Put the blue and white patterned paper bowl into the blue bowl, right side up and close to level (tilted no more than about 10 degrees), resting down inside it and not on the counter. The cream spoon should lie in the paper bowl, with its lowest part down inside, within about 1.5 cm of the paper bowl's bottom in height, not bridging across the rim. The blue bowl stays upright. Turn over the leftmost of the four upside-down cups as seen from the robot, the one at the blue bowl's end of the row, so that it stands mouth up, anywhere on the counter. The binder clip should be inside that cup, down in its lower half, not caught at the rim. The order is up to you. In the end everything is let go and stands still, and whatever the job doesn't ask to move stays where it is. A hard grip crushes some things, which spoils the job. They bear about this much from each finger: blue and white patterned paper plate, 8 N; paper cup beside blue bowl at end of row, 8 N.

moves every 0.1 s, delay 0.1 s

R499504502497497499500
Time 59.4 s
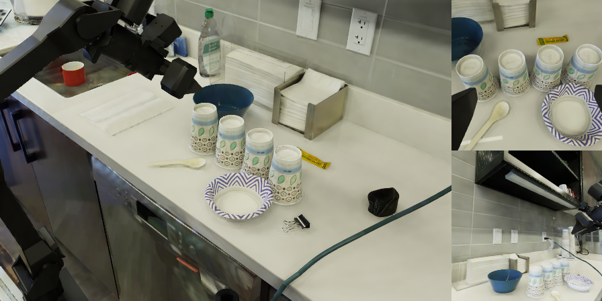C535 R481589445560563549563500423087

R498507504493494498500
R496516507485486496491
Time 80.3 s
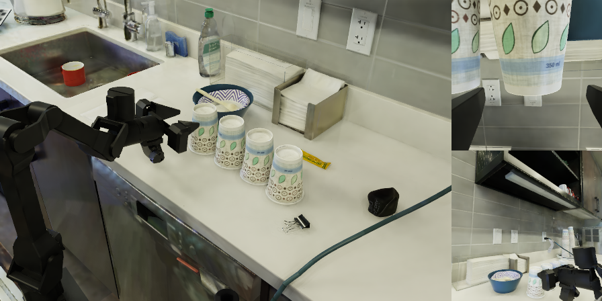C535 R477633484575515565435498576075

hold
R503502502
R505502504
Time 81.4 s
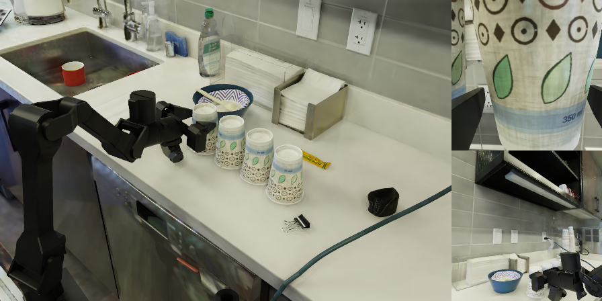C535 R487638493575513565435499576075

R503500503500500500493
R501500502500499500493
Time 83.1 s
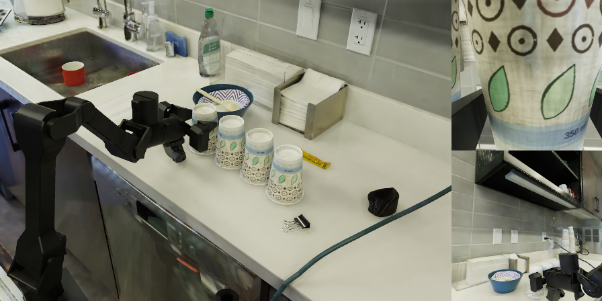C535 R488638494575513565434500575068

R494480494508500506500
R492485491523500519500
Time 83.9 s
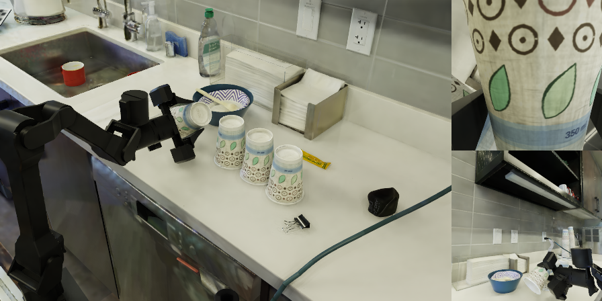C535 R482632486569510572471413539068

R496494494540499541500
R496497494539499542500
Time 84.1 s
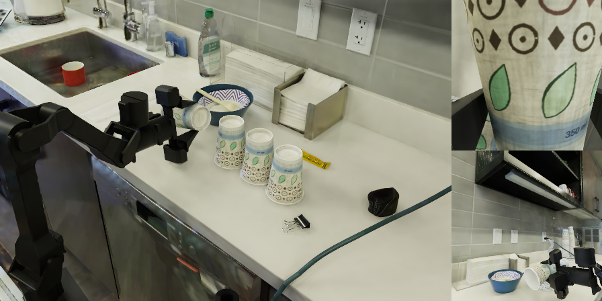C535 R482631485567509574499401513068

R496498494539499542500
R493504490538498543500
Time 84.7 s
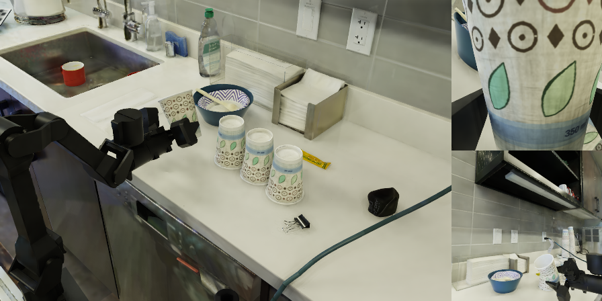C535 R476637477561505579572454447068

R488520483522499528500
R492512490514499517500
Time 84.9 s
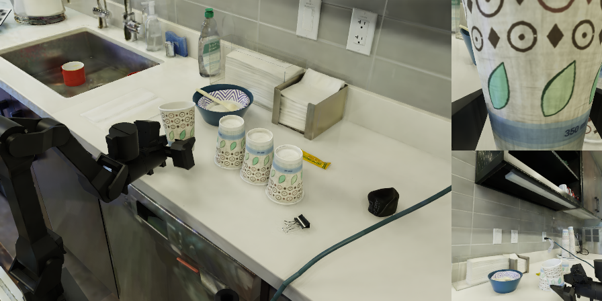C535 R474641473560505580579482442068

R496508493509499511500
R499502497504500504500
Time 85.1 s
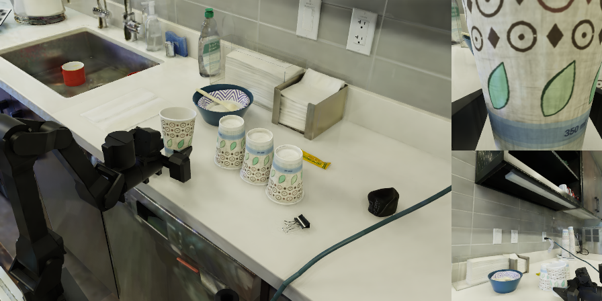C535 R472644471559504580581496441068

hold
hold
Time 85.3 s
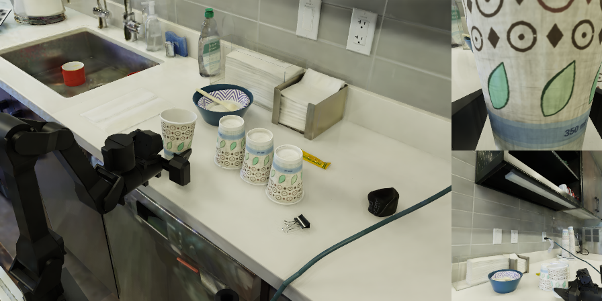C535 R472644470559504581581500441068

hold
hold
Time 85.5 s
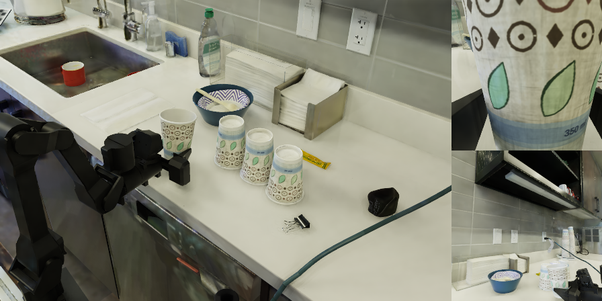C535 R472644470559504581581500441068

R500502500
R500505500
R500511500501500499500
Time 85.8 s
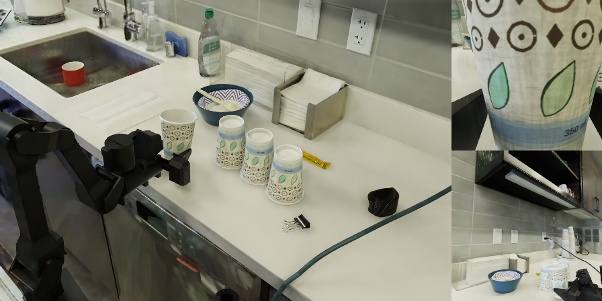C535 R472645470559504581581500441068

R500515500502500499500
R500513500
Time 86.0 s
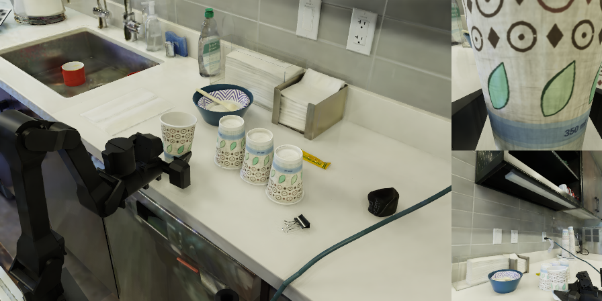C535 R472647470559503581581500441068

R500508500501500499500
R500504500501500499519
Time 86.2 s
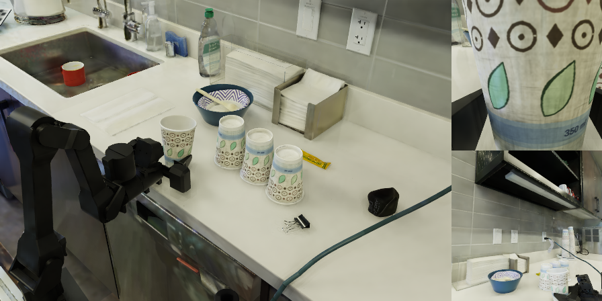C535 R472649470559501581581500441068

R500501500500500499519
R500500500500500500507
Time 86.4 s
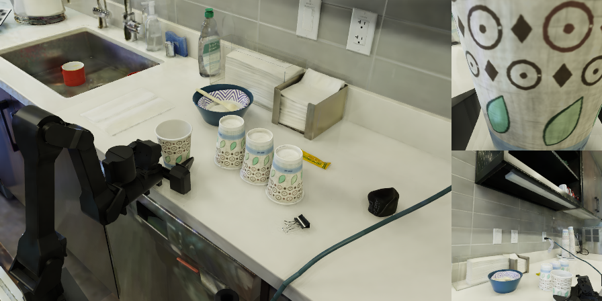C535 R472650470559501581581500441084

hold
hold
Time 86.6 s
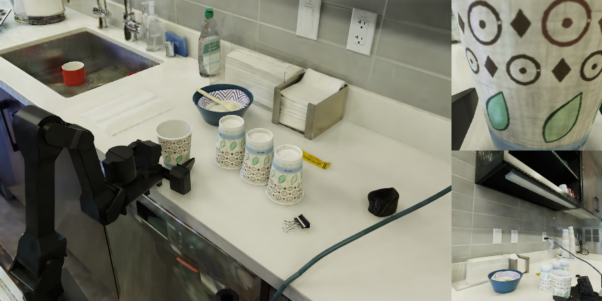C535 R472650470559501581581500441086

hold
R497498497499500501500
R495497493498500502500
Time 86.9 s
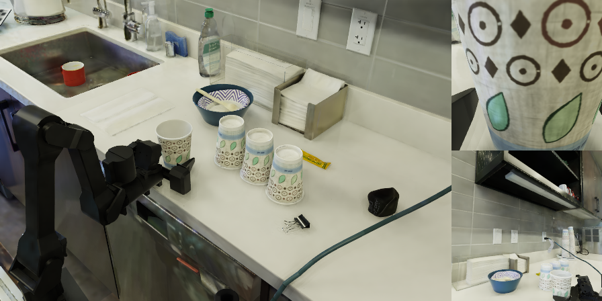C535 R472650470559501581581500441085

R489494485494500504500
R485491478491500506500
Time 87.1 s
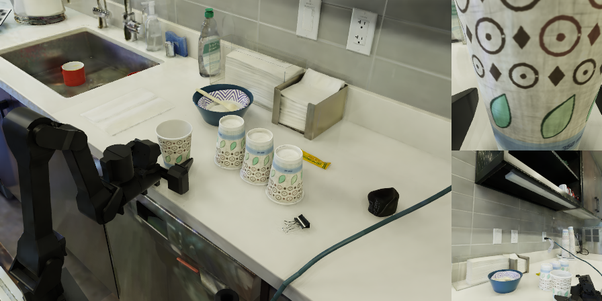C535 R470649468559503581581500441085

R486490470490501507500
R489492465490503507500
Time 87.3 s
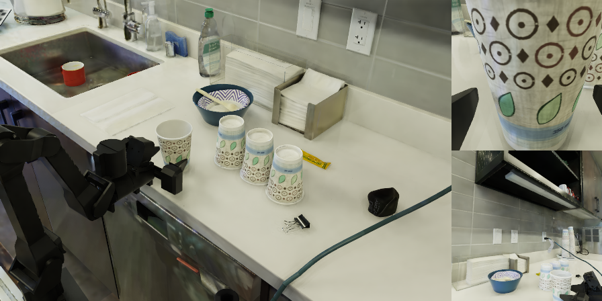C535 R467647463559512580581500441085

R505497454492509506486
R520502445493513504486
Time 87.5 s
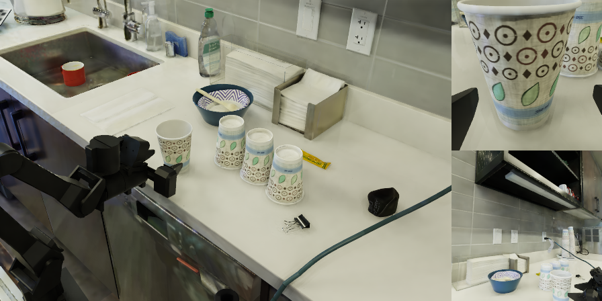C535 R466645456561520577578499438080

R537503447495516503485
R545503454495517504493
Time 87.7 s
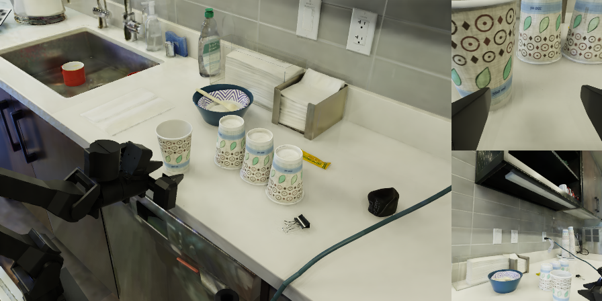C535 R471646444568525569572499430066

R556501463496516504483
R561502469496514504494
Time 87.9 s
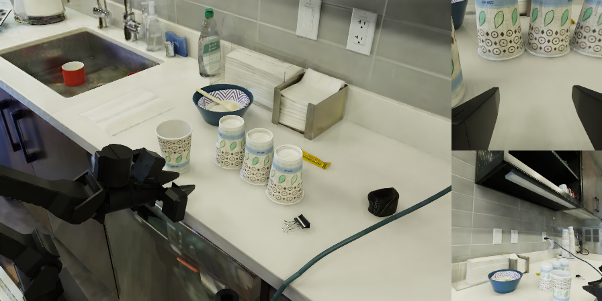C535 R481646436575529560563498422054

R563501472497512504481
R563501472497511504493
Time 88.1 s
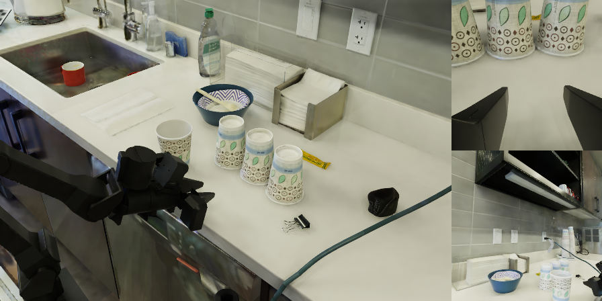C535 R494646430579532552555498417041

R562501471498509504493
R560502471498507505508
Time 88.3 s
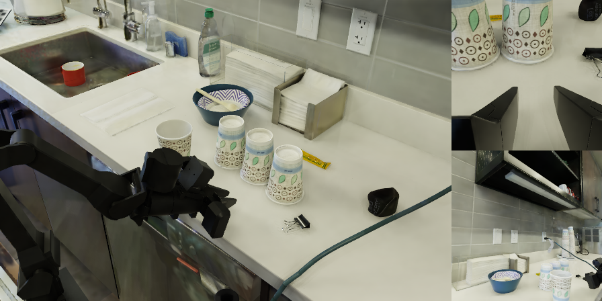C535 R506647424582536545549498413031

R550501475499505504500
R542500478499505503500
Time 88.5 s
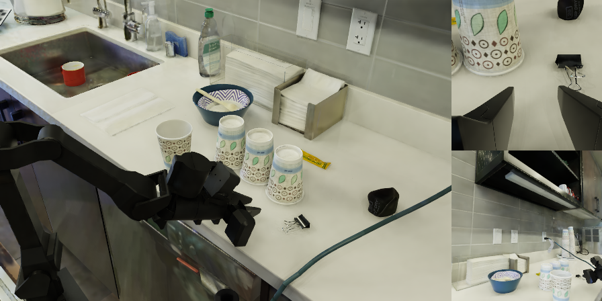C535 R518647418583539541545499411033

R527501486500503502500
R517501492
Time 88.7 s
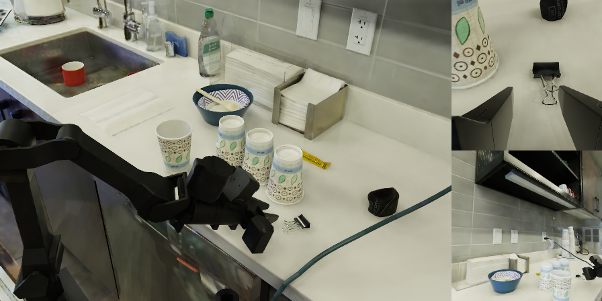C535 R525648414583541538542499409033

R507500497
R503500499
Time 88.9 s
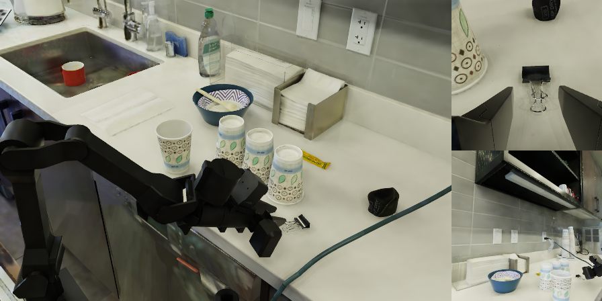C535 R528648413583541538541500409033

hold
hold
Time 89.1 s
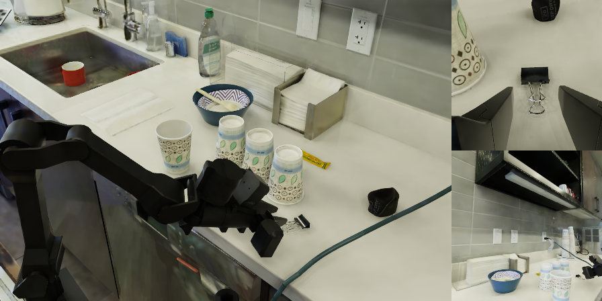C535 R528648413583541538542500409033

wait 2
R502503501
R505506502
R510510503
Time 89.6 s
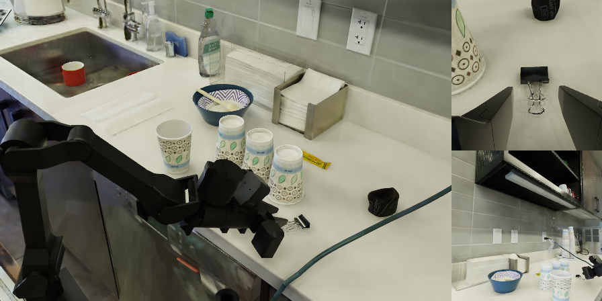C535 R529649413583541538542500409033

R514514504500499500500
R514516505
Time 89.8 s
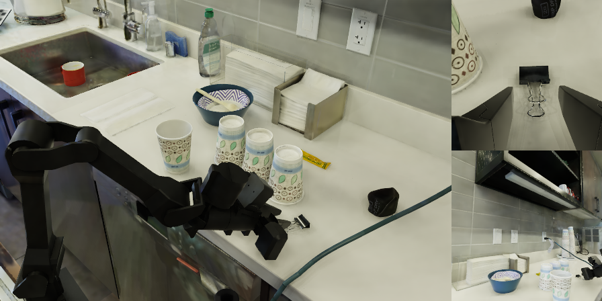C535 R531651413583541538542500409033

R512515505
R508510504
